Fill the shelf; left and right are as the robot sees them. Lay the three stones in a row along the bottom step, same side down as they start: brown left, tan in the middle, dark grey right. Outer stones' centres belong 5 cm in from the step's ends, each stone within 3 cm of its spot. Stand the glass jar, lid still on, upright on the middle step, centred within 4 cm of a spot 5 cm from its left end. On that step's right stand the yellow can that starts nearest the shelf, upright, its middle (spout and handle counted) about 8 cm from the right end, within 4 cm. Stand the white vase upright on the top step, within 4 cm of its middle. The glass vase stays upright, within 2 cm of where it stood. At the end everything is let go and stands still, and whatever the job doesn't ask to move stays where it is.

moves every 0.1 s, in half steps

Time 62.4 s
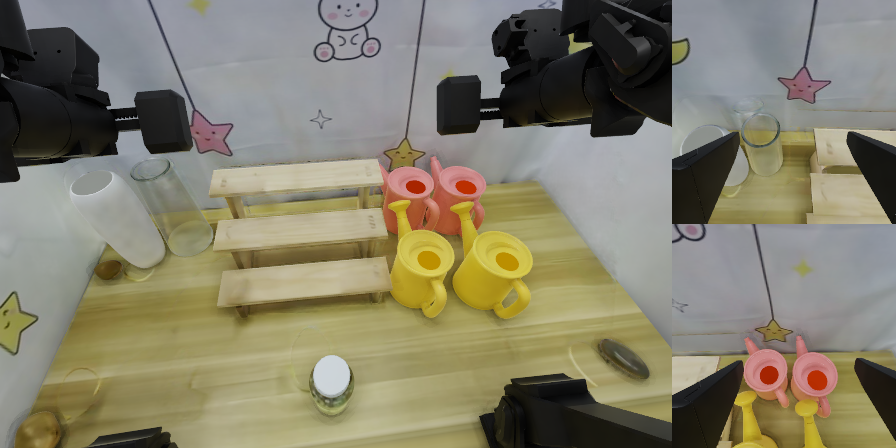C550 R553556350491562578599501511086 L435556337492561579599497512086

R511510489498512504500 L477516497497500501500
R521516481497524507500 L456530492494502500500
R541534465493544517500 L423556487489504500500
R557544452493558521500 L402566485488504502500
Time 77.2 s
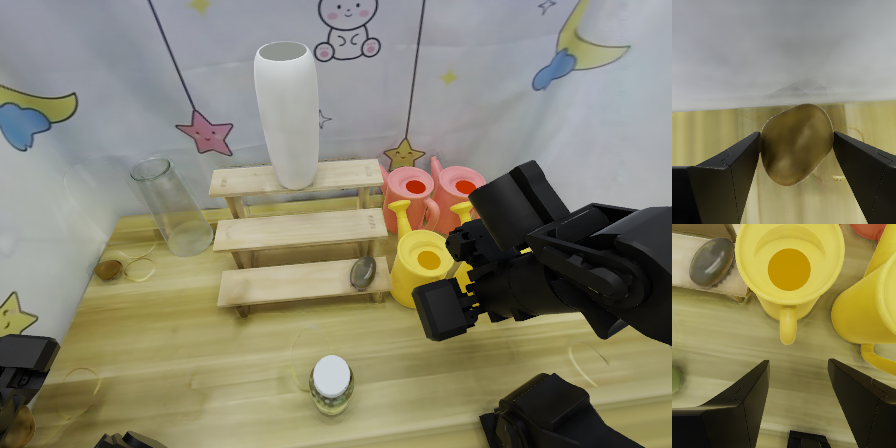C550 R546599299489594533596501529045 L396616262457590500496498600052

L540496528500522500490
L578494548500538500490
L603492560500550500490
L617490568501556498490
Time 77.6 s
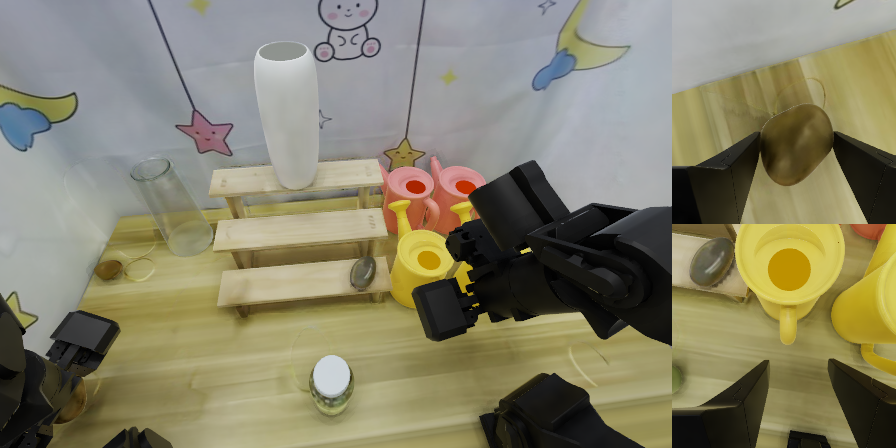C550 R546599299489594533596501529045 L412615272459590512525498597052

L616488570501558498490
L619486574500558500490
L619484574502558501490
L620484572502558501490
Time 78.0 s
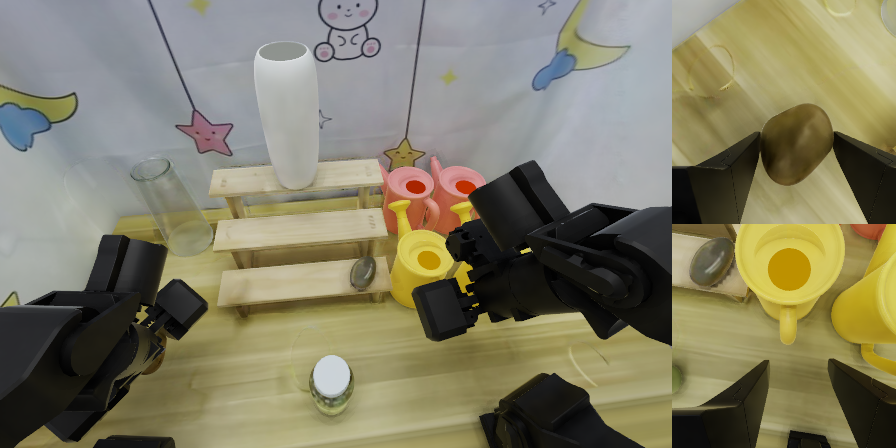C550 R546599299489594533596501529045 L436612286468590528561497579052

L618486569500558500490
L620482572500558500490
L621482574501560498490
L621482574500560500490
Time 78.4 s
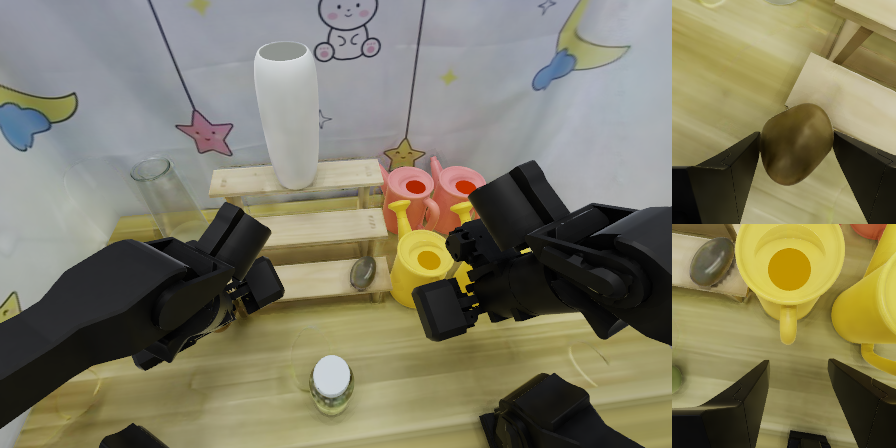C550 R546599299489594533596501529045 L459609301482591538588498548052

L621482574502560501490
L616484570502558501490
L613486567500556500490
L585498551499542502490
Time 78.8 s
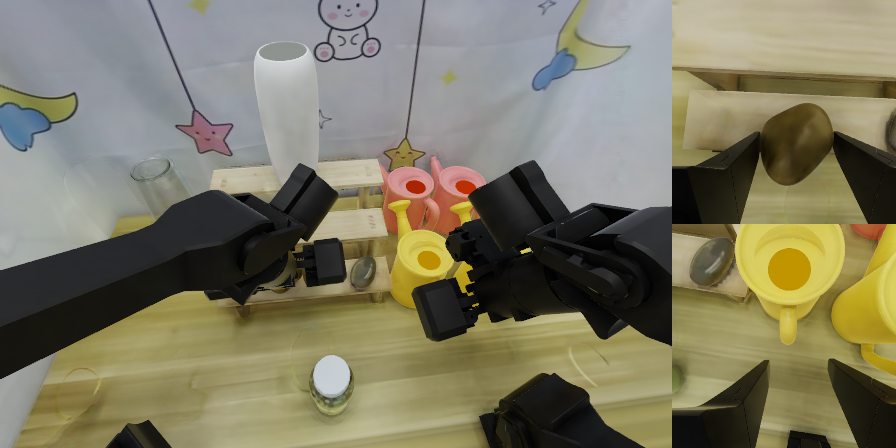C550 R546599299489594533596501529045 L481606315497590543599498510052

L559510536500530500490
L528530516500514500490
L512542507
L501540503
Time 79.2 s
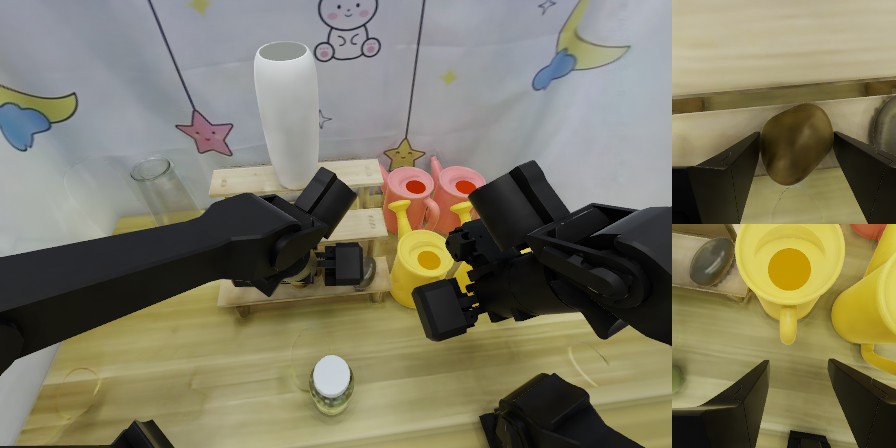C550 R546599299489594533596501529045 L487611318501591543600498501052

L500532500
L500516500
L500506500
hold
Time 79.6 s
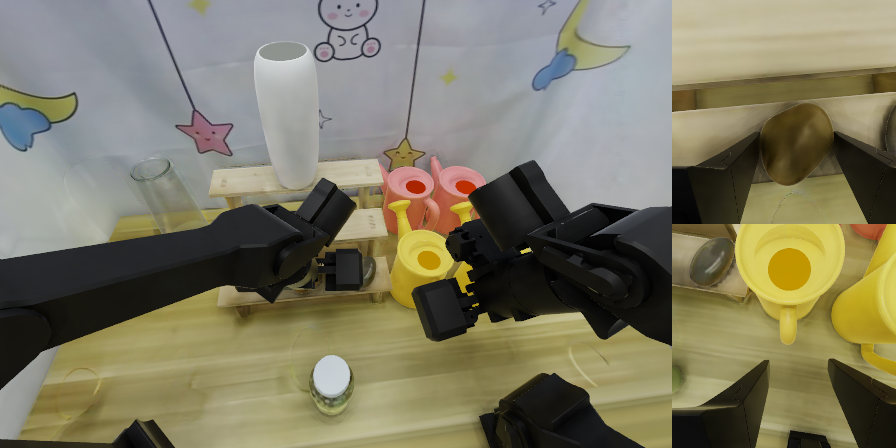C550 R546599299489594533596501529045 L487616318501591542600498501052

hold
hold
R489526511499504502500 L499498502500500500522
R479552519497508501500 L499498502500500500522
R481568525498506499500 L501500498500500500521
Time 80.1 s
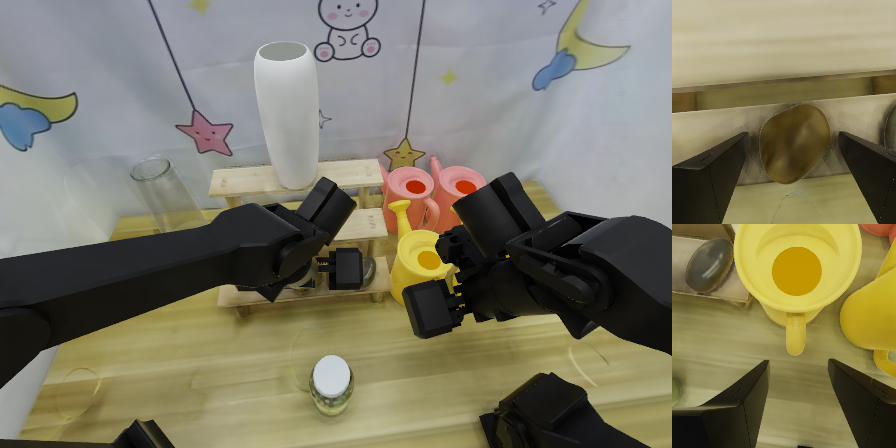C550 R543605301488594533597503526045 L487615319501590543600498501073

R489570526
R496554520 L496478488
R498540514 L495454476
R499520508500500500460 L471454477502492501500
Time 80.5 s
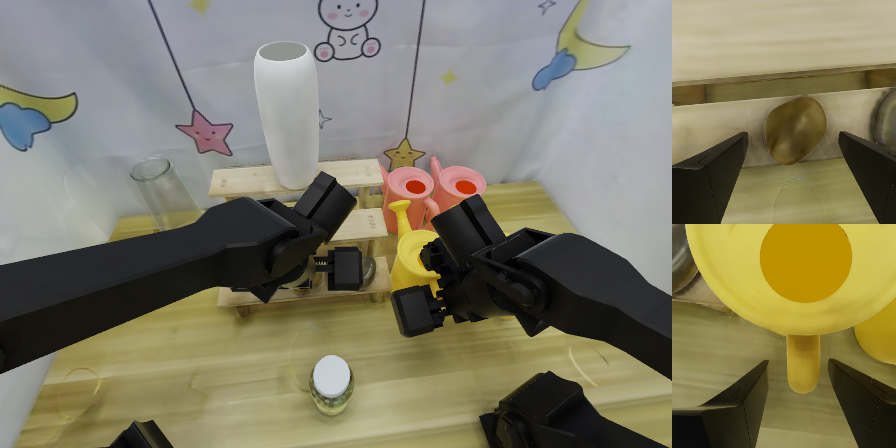C550 R542615305490594533597502525038 L486610316501591543600498501072

R499508502500500500460 L446466479504484502500
R500498500500500500469 L410490488504474502500
R501500498500500500487 L386504491506468502500
R500500500500500500488 L370510493506464502500
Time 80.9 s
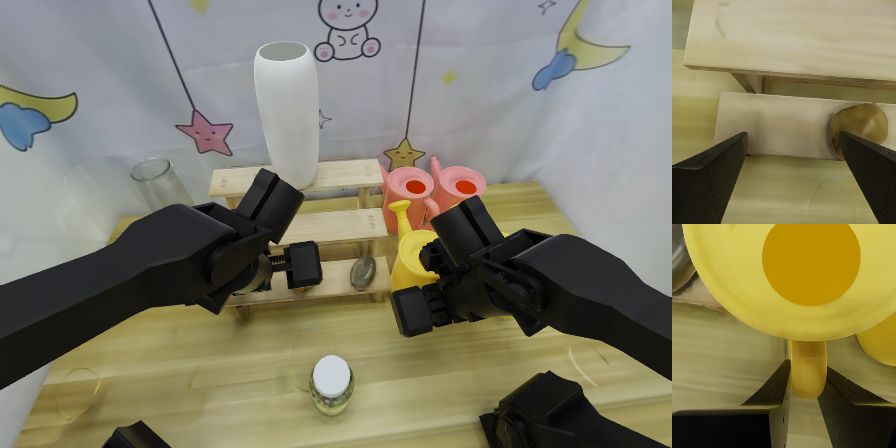C550 R542615305490594533597502525013 L467608313492589545598499520072

R500500500500500500488 L370510493506464502500
R500476500 L369510493506464502500
R501456498 L370510493507464503500
R500438500 L370506493507464503500
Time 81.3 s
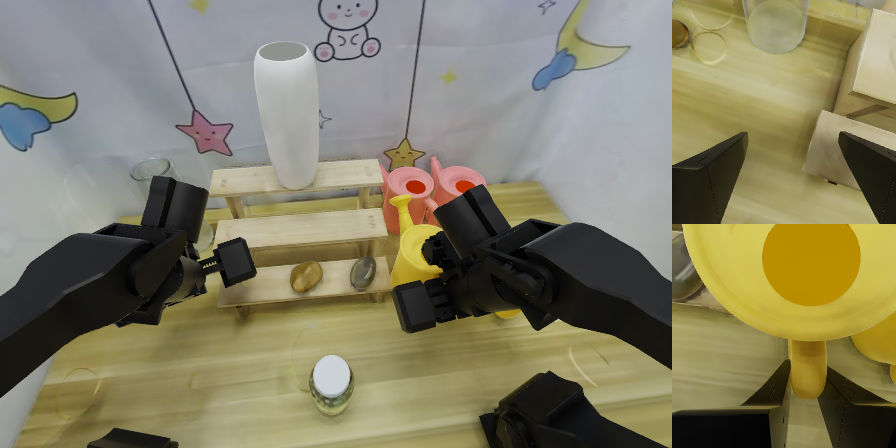C550 R542610305490594533597502525013 L441609312478587545589499545072

R501434498 L370506495507464503500
R500458500 L370506504507462503500
R499484502 L370508510507460503500
L376506532507460505500
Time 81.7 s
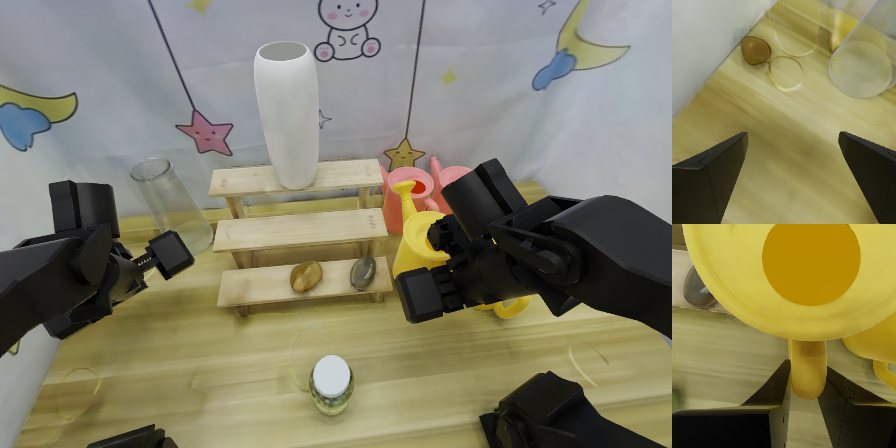C550 R542603305490594533597502526013 L415611313465584541574498567072

L381504550507460505500
L396518561505464504500
L405530562505468504500
L436536545501482503500
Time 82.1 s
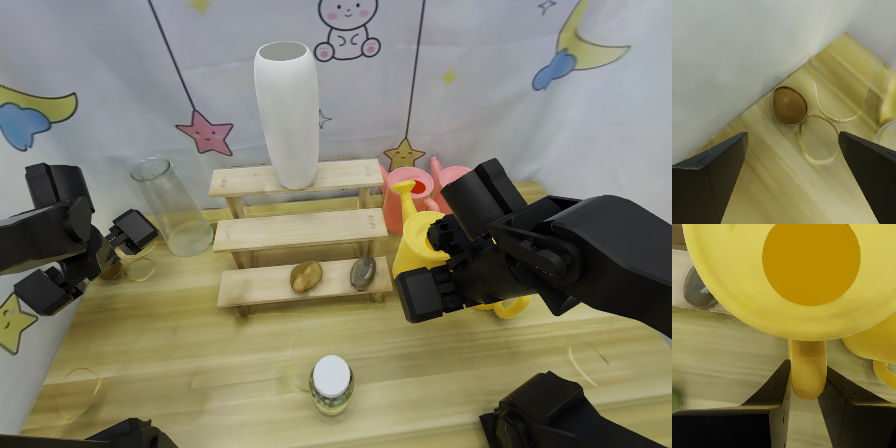C550 R542603305490594533597502526013 L396616324454582534557498582072

L462534529502494501500
L484522513
L494508504
hold
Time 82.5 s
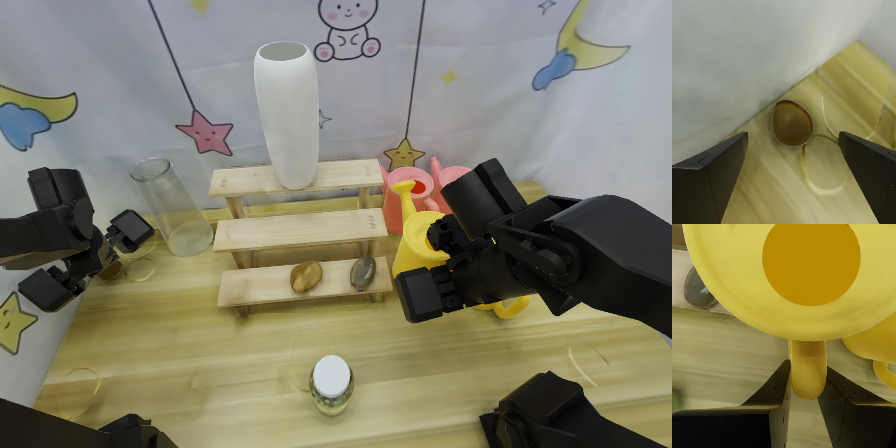C550 R542603305490594533597502526013 L392620326453582533555498583072

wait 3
R505486504501488498490 L492514508
R507470509501474498490 L485528515
R511448515501452498490 L480534517
R514434519501440498490 L480532516
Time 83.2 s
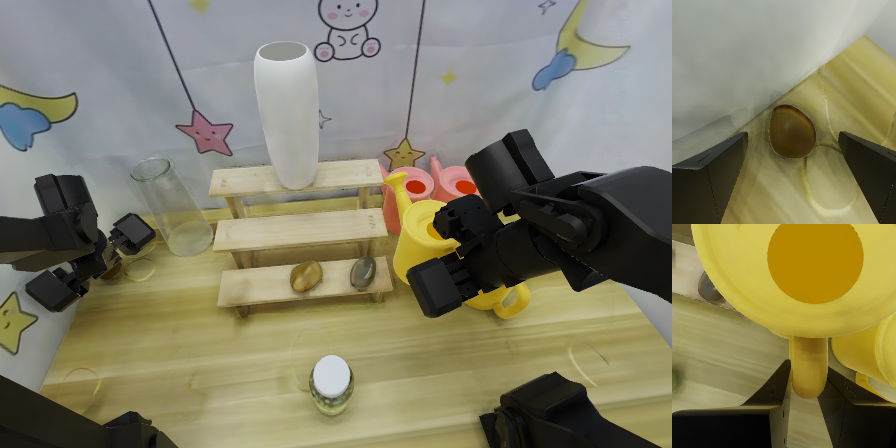C550 R544598307485594531592501540013 L390624328453582533556498583072

R511430524503432497490 L484524513
R504434526503428497490 L487520510
R496442531502428496490 L493510506500500500460
R491446537502430496490 L499504502500500500460
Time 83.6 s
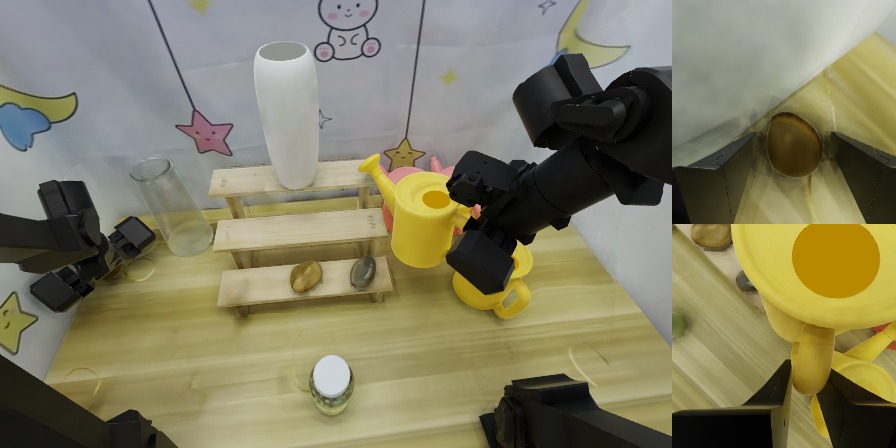C550 R545583314473594520556499583012 L387628330453582533556498583050

R469456552501432498490 L497498501500500500460
R450462568501430498490 L500500500500500500460
R432478575501430498490 L498498499500500500462
R424492577503432499490 L500500500500500500462
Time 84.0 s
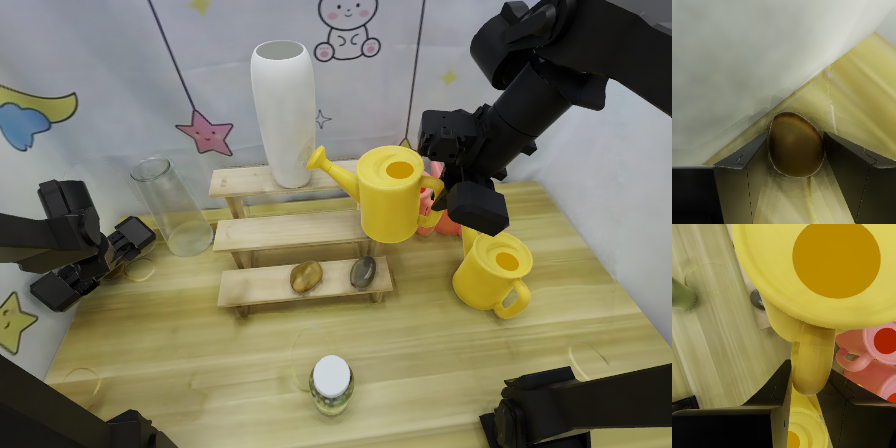C550 R535577328468595505513499599012 L387628330453582533556498583039

R441510558500450500490 L498476499500500500462
R458520539500468500490 L500454500
R481532518500488500490 L500438500
R492540508 L500434500
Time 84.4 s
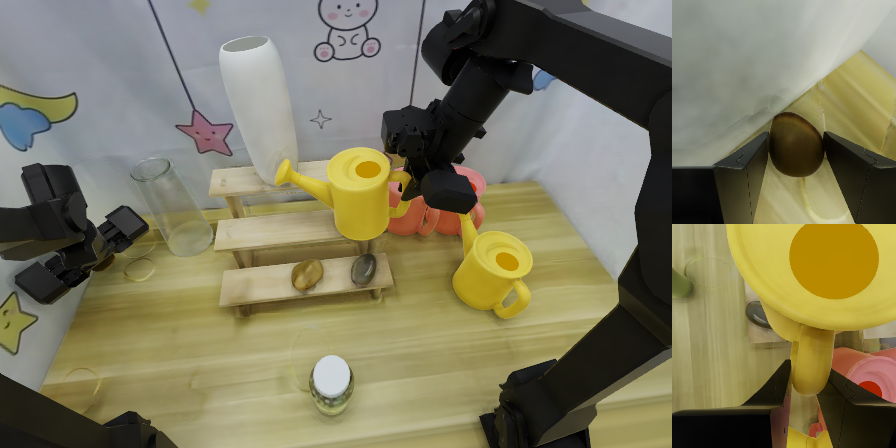C550 R528582334467594498492500600012 L387620330453582533556498583039

R499538502 L501458498
R500530500 L502486501
R498516499
R498506499
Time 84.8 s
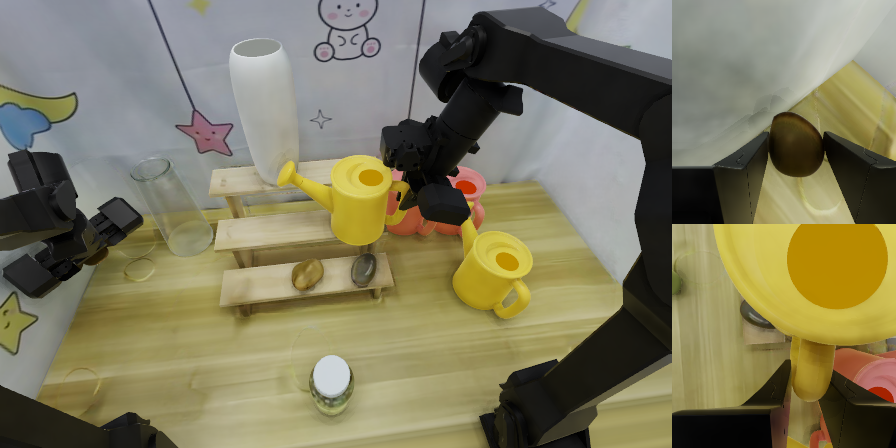C550 R528587335467594498493499600012 L387616330453582533556498583039

R499500497
hold
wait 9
R500500500500500500530 L524498484500504500490
R499500502500500500530 L545496469500508500490
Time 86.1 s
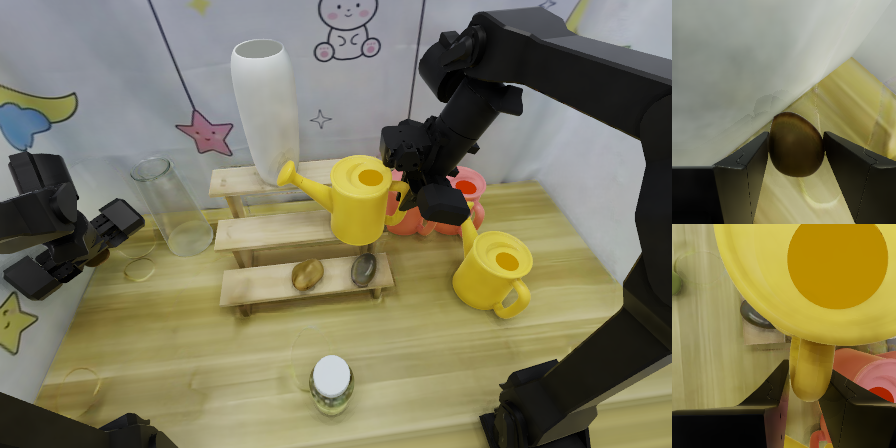C550 R528587335467594498493499600026 L390615328454582534557498582039

R500500500500500500527 L579492451500514500490
R502498501502500501505 L597488439500518500490
R528492501 L616488440500522500490
R554484501 L622486447500522500490
